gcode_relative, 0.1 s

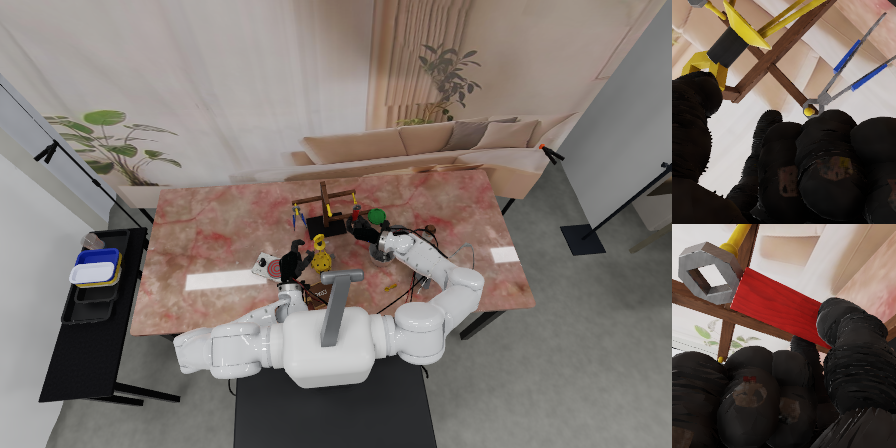R 559 -137 166, 91 16 -38, 10 -98 -17, 15, tips 18 -129 196, 10 -162 195, 8 -122 129, 21 -120 123, 32 -118 111. L 400 59 243, 61 -79 2, 79 61 3, 39, tips -13 116 191, -12 170 193, -1 122 125, 9 123 120, 18 125 101. Camera -197 -17 1426, 50 -3 -86, -9 -100 -2

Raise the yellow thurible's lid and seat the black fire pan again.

T1 G91 G1 X0.0 Y0.0 Z0.0 A0.0 B0.0 C0.0 S0.0
T2 G91 G1 X1.0 Y-3.5 Z0.0 A-0.3 B-0.2 C0.4 S41.8
